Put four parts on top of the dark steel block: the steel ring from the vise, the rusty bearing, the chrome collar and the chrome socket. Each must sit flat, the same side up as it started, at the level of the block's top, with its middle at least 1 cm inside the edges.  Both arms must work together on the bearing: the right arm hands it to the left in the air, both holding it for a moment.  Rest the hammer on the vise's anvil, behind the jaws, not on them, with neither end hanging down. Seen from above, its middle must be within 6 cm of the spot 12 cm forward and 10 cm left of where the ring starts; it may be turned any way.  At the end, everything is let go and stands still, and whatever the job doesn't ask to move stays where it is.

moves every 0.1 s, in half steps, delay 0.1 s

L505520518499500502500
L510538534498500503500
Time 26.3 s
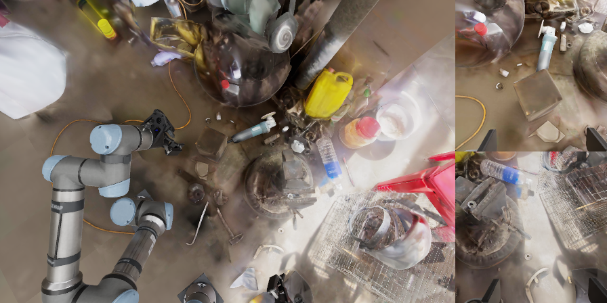C577 R547708187541586532559502419087 L449711314539587529559500419088

L521580571493500510467
L531616599489498516467
L538646624484498520467
L544666640480498525490
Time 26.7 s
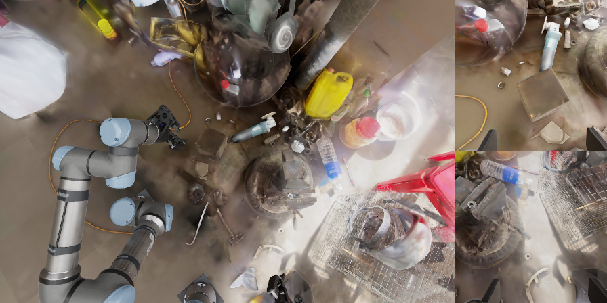C577 R547708187541586532559502419087 L452721323535590526559500419081

L547678647479498527474
L549684651478498528488
L549686653478498531500
L549686653478498531500
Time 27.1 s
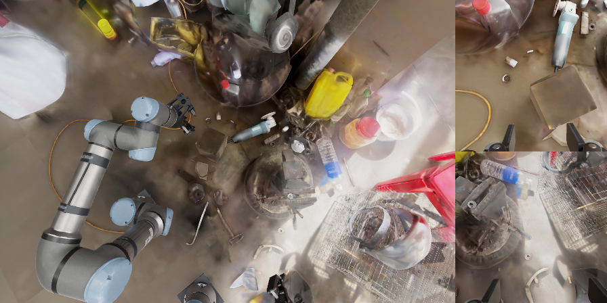C577 R547708187541586532559502419087 L457742341525595518560500420055

L549690651478498531500
L547694647480498530500
L542702636479500527500
L540710625481500524500
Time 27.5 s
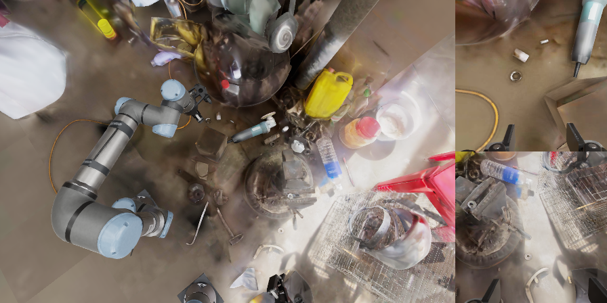C577 R547708187541586532559502419087 L463765359512599509561500420055

L534720609484500520500
L530728594487500518500
L523732572490498515500
L517734556492498512500
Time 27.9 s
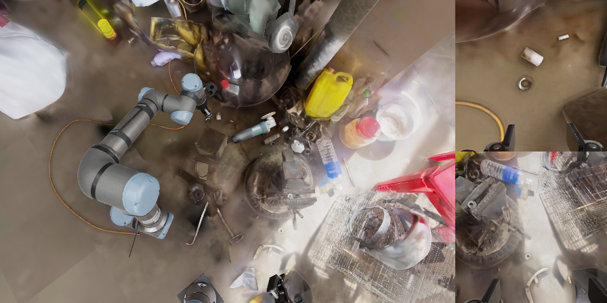C577 R547708187541586532559502419087 L467791372504600503561500420055

L511706537494500508500
L507676525497500505500
L504622512
L502578504
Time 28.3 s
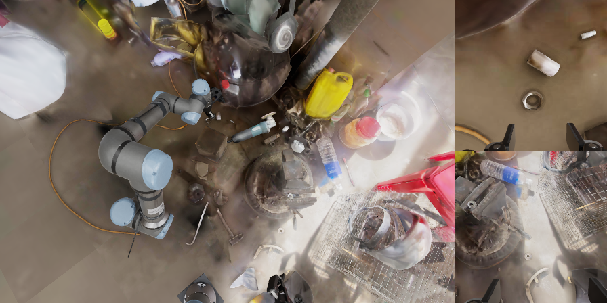C577 R547708187541586532559502419087 L468816376500600500561500421055

L500544500
L500524500
L500512500
L500506500
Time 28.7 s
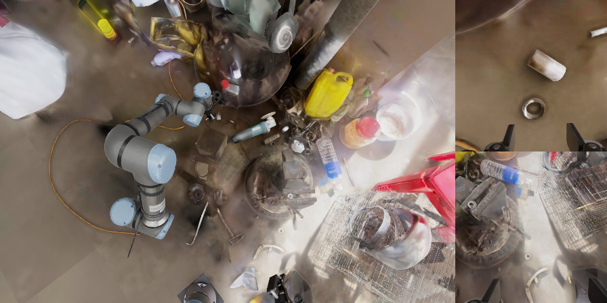C577 R547708187541586532559502419087 L468820376500600500561500421055

hold
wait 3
L498526499
L497554501
L495584504
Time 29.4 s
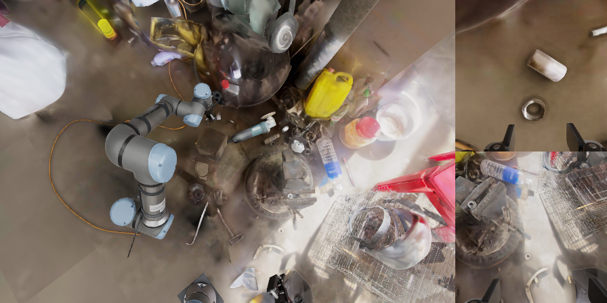C577 R547708187541586532559502419087 L468821376500600500561500421055

L492606504
L492598504
L493584503
L496558502
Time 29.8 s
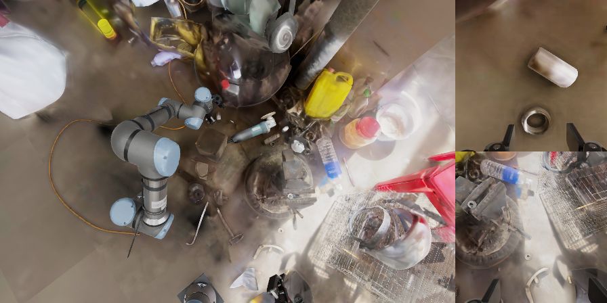C577 R547708187541586532559502419087 L468834377500600500561500421055

L496536502
L497520501500500500460
L497510501500500500460
L497506501500500500460
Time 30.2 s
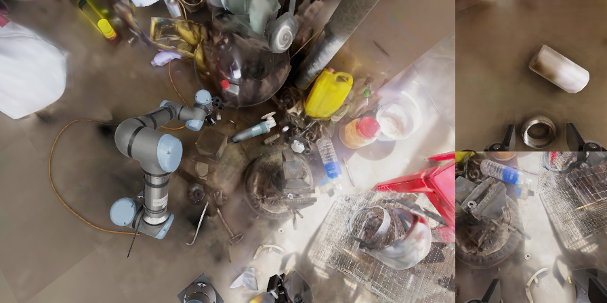C577 R547708187541586532559502419087 L468837377500600500561500421055

hold
L499502502500500500460
L499502502500500500467
L500500500500500500468
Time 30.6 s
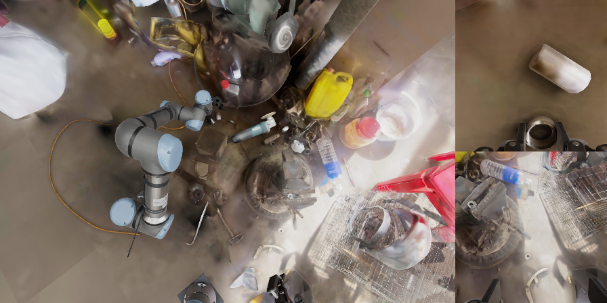C577 R547708187541586532559502419087 L468837377500600500561500421033

R505526506499498502500 L500476500500500500468
R510552514 L500450500
R519606525497492505467 L499396497
R528652537493488507467 L502346497
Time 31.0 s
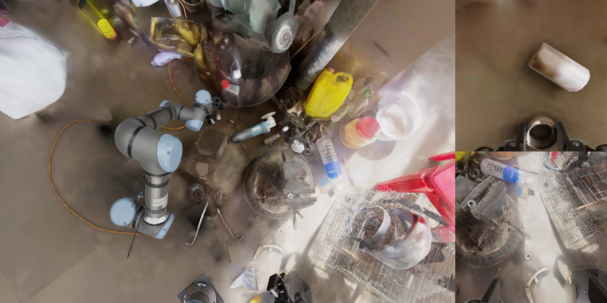C577 R547711188540586532559502420087 L467835377500600500561500421033

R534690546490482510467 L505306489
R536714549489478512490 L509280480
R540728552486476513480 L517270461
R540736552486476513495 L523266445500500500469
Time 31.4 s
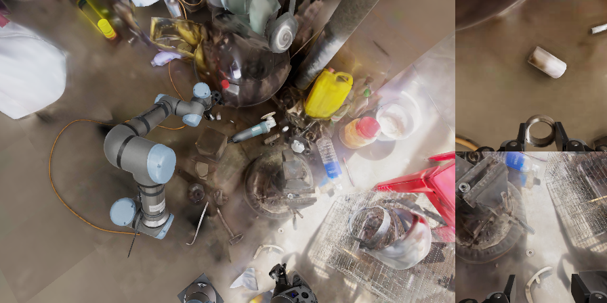C577 R552734194534589531565501424054 L468812375500600500561500421028

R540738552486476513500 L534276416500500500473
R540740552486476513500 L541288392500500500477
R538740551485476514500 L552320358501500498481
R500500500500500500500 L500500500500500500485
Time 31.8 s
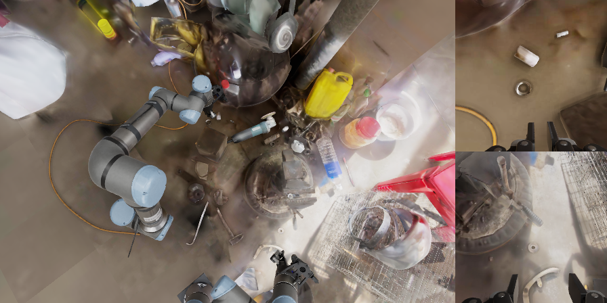C577 R557762200526592529572501431054 L472787365500600499561500421013

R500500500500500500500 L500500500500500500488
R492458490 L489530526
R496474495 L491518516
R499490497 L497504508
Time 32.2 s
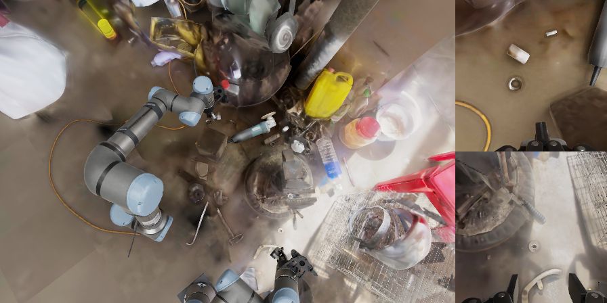C577 R557763201526592528573501431054 L472787364500600499561499421001

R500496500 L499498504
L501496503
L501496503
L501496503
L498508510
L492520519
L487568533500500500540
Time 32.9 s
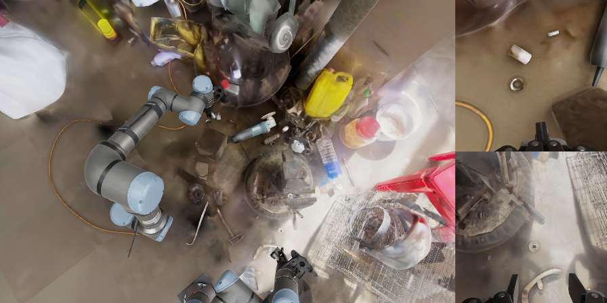C577 R557762201526592529573501431054 L472787365500600499561500421001

L482614544501500498540
L480654550503500499540
L477682550501500498540
L482670541500500500540
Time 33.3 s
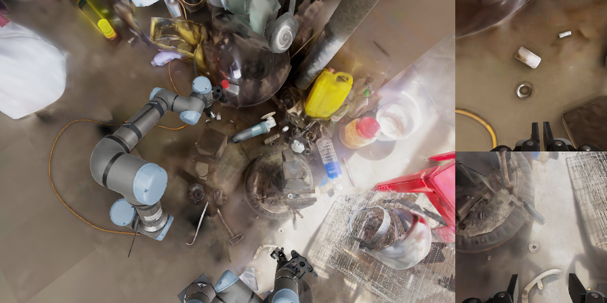C577 R557762201526592529572501431054 L470801371500600500561500421022

L484650530500500500532
L490606518500500500518
L494568508500500500513
L496538502500500500510
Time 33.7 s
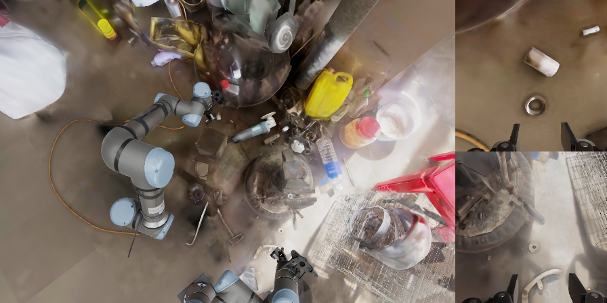C577 R557762201526592529572501431054 L468818375500600500561500421052

L498520499
L498510499
L499506497
L499504497
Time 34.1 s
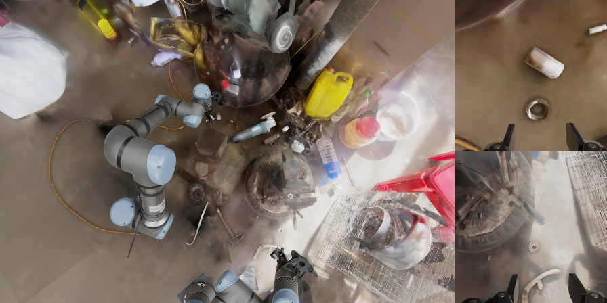C577 R557762201526592529572501431054 L468819375500600500561500421054

L499504497
L499502497
L499502497
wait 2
L499528497
L499556497
L498588496
L498610496
L498600496
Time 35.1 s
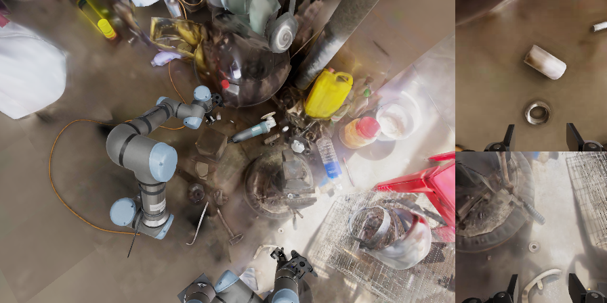C577 R557762201526592529572501431054 L468827375500600500561500421054

L498586496
L498558499
L498536499
L498520499500500500460
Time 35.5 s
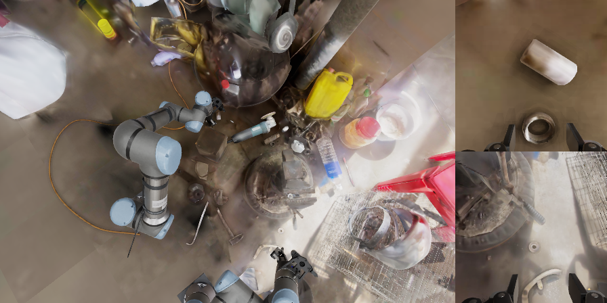C577 R557762201526592529572501431054 L468836374500600500561500421054

L500510500500500500460
L500504500500500500460
hold
L500500500500500500460
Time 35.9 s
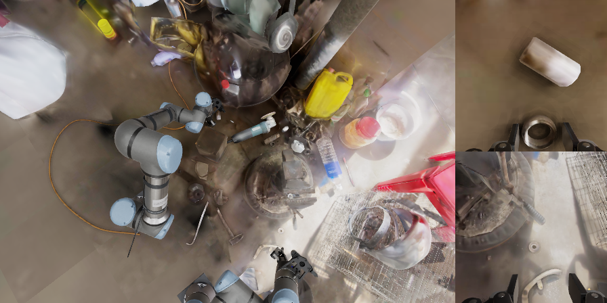C577 R557762201526592529573501431054 L468837374500600500561500421033

L500500500500500500467
L500500500500500500468
R504514505499498502500 L500476500500500500468
R509528511496494502500 L500452500
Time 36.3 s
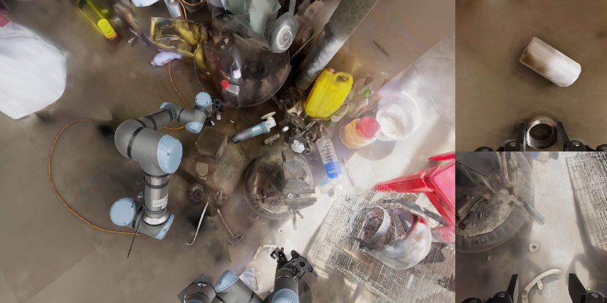C577 R557762201526592529573501431054 L468837374500600500561500421033

R517572521494490505500 L501400498
R521614529491486506500 L501352498
R527654535490482508500 L505312493
R529680539489482509500 L506288487
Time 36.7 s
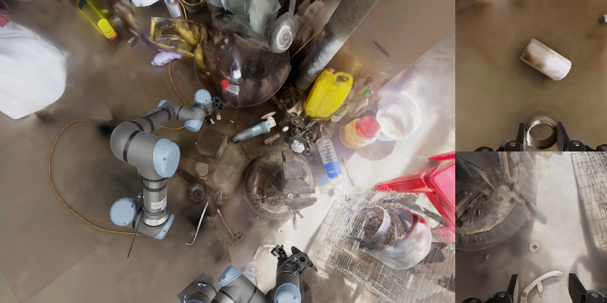C577 R559772203523594527576500434054 L467826374500600500561500421033

R530696540487480508500 L511274474
R530706540487480508500 L516268463
R530706538487482508500 L525274439
R528702537487482508500 L533282418
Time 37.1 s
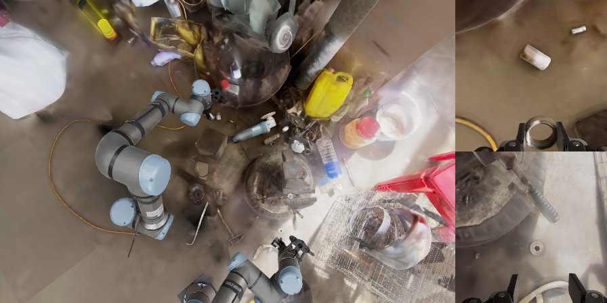C577 R563795209518596524581500441054 L469799371500600500561500421033

R524674532491486506500 L546318381
R521646526492490504500 L558350350
R514598519496494502500 L567400323
R509562511 L572440304
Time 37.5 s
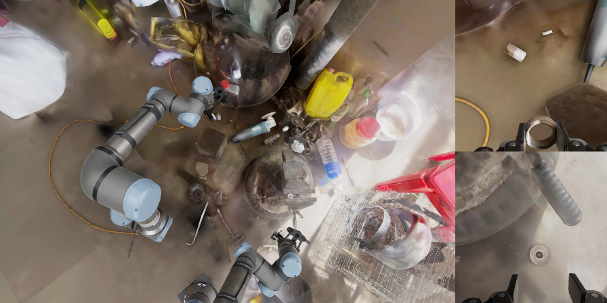C577 R566815212514597521584500445054 L475778356500600500561500421033

R504532508 L565488326
R504516505 L554524352
R502506504 L536540399
R501502503 L522544437
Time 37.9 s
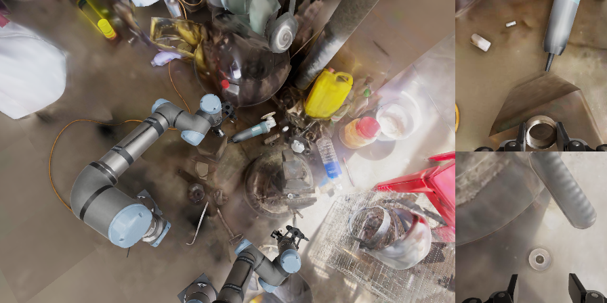C577 R566820213513597520584500446054 L483779335500600500561500421033

L511532466
L507520483
L503510492
L502506497
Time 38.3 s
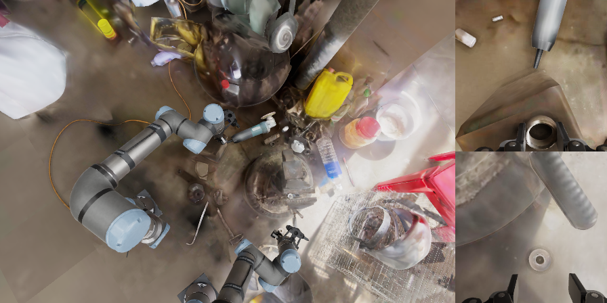C577 R566820213513597520584500446054 L484781332500600500561500421033

L501504498
hold
hold
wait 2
R505526506 L501498498500500500516
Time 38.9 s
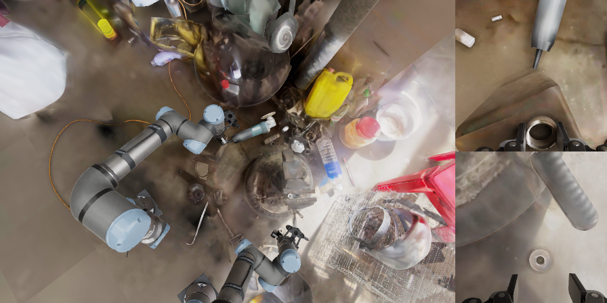C577 R566820213513597520584500446054 L484782332500600500561500421033

R509552511 L500498500500500500516
R513582516 L500498500500500500516
R515604520 L500498500500500500516
R514596519 L500498500500500500516
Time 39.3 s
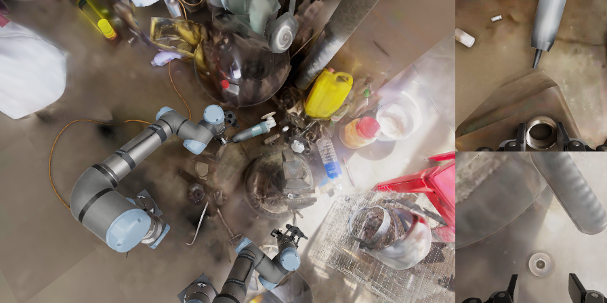C577 R567826214513597520584500446054 L484782332500600500561500421046

R511582515
R508556510
R505534506
R502520504500500500460
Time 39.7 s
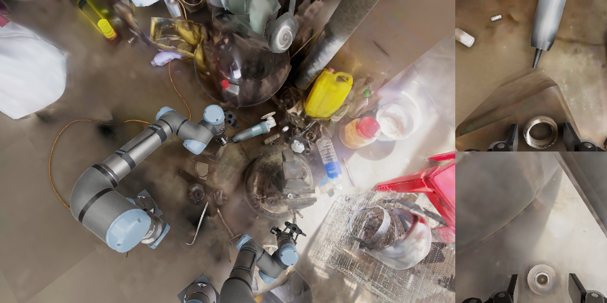C577 R568835216513597520584500446054 L484782332500600500561500421049

R502510501500500500460
R500504500500500500460
hold
R500498500500500500460
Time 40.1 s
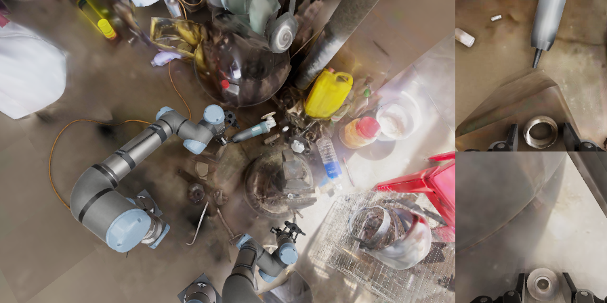C577 R569837217513597520584500446033 L484782332500600500561500421049

R500498500500500500468
R500498500500500500468
R496474495500500500468 L500476500
R491450492 L500452500
R466408500 L497426476511518484500
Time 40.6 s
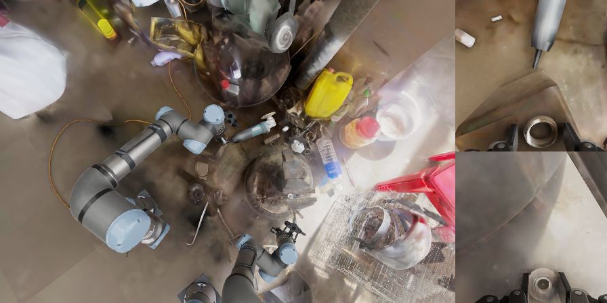C577 R569836217514597521584500446033 L484780332500600500561500421049

R440372512500502500490 L495408455521538466500
R408352534500506500490 L493412429530558446506
R386342552500508500490 L491426411535574429506
R367342569499510502490 L491444397533582418506
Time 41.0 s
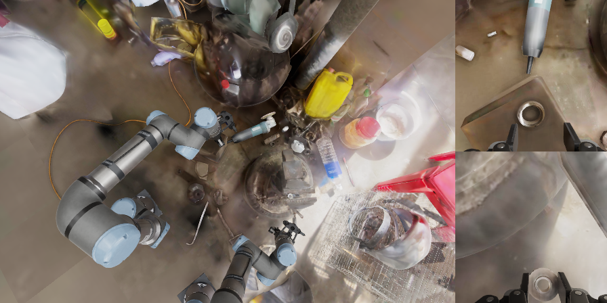C577 R561821219514597520583500445033 L483770327516598507547499412049

R357346581499510502490 L491456389531588410506
R348352589500510500490 L492468385524588405500
R345356594500512500490 L493472383517590402500
R342360598500512500490 L492476382506588400500
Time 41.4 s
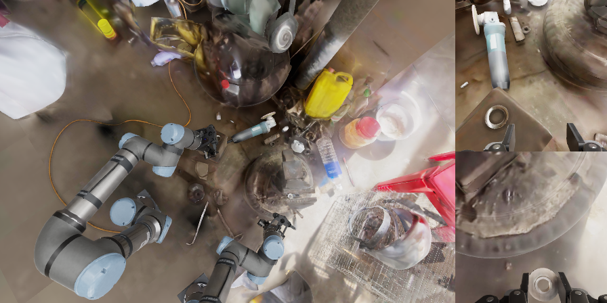C577 R544803230514597519581500441033 L482765313554584504511497401055

R341360599500512500490 L490478384498586401500
R378392574500508500490 L494480411496566422500
R377392575500508500490 L493480412487562423500
R413424552500506500490 L493480432487548438500
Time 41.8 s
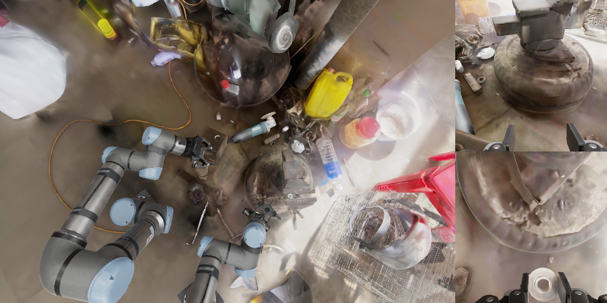C577 R527788241515597519578500438033 L481763300577561480476498403055

R403414562500508500490 L492482427480552438500
R428436545 L494482442484542450500
R410422559500506500490 L491482425474550446500
R391408573500508500490 L488480409466558440500
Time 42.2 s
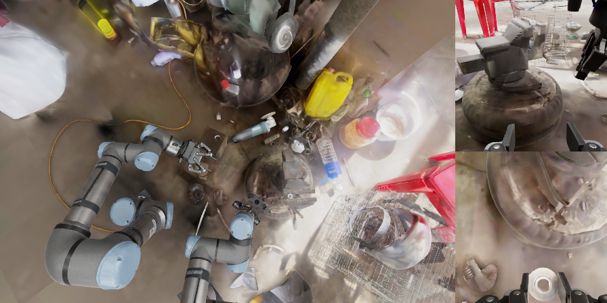C577 R517779248516597518577500436033 L480762292582540460456499410055

R371400588500508500490 L485482402465556444500
R358394599500508500490 L483482401466552450500
R370410593 L488484426475536463500
R386430584 L493488451483522476500
